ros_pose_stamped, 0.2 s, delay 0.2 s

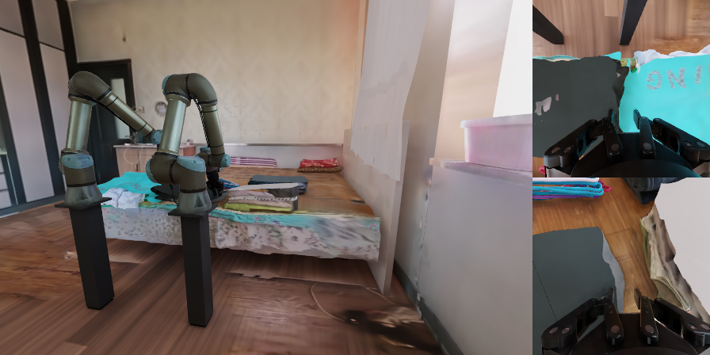R 440 -224 61, 19 -12 -97, -37 -93 4, 44. L 479 189 156, 0 7 -100, 3 100 7, 45. Camera -887 -803 438, 97 18 -18, 19 -98 0
right_pose: {position: {x: 0.4402, y: -0.2245, z: 0.0612}, orientation: {x: 0.976, y: -0.186, z: 0.108, w: 0.043}}
right_gripper: {position: 0.0436}
left_pose: {position: {x: 0.4794, y: 0.1889, z: 0.1564}, orientation: {x: 0.017, y: 0.999, z: 0.037, w: 0.000}}
left_gripper: {position: 0.0449}

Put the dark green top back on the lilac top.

right_pose: {position: {x: 0.4415, y: -0.2253, z: 0.0558}, orientation: {x: 0.976, y: -0.186, z: 0.108, w: 0.043}}
right_gripper: {position: 0.0439}
left_pose: {position: {x: 0.4792, y: 0.1890, z: 0.1511}, orientation: {x: 0.017, y: 0.999, z: 0.038, w: 0.000}}
left_gripper: {position: 0.0443}
